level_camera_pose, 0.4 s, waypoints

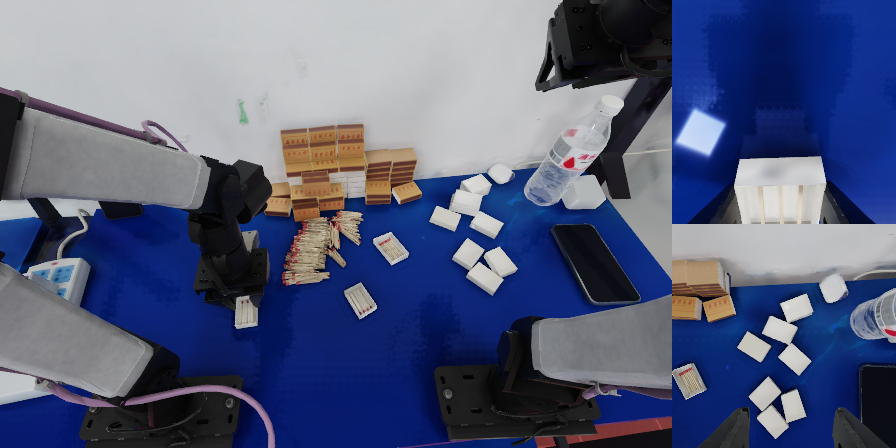R 258 227 372, 0 88 47, 100 -2 5, 36. L -160 521 231, 3 98 -18, 99 0 13, 33. Camera 540, -2 80 60, 100 2 0
R564557343500588547600498505036 L460630308503598482599500513033

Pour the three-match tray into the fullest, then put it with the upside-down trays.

R561557344493586550600505506036 L462623308507598481599497517032
